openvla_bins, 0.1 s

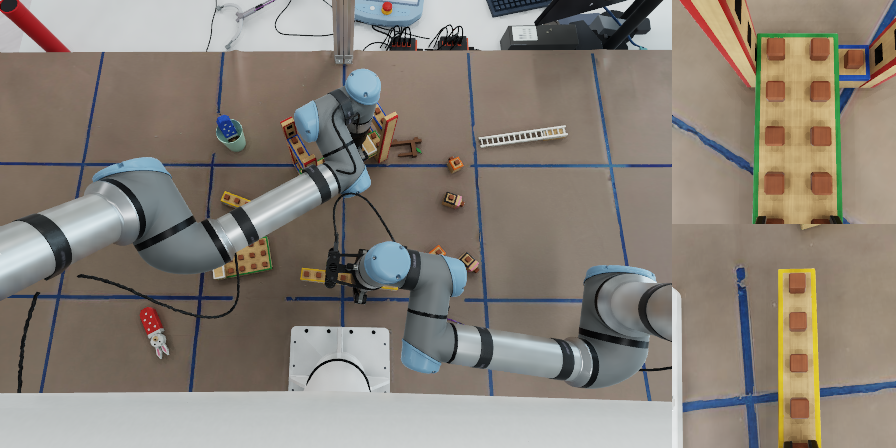R 52 141 1006, -14 22 97, 11 -97 23, 13. L 33 -199 1116, -9 30 95, -48 -85 22, 46. Camera 1103, -2 -24 -97

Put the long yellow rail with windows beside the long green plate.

128 128 128 128 128 128 0 128 129 128 128 128 128 16
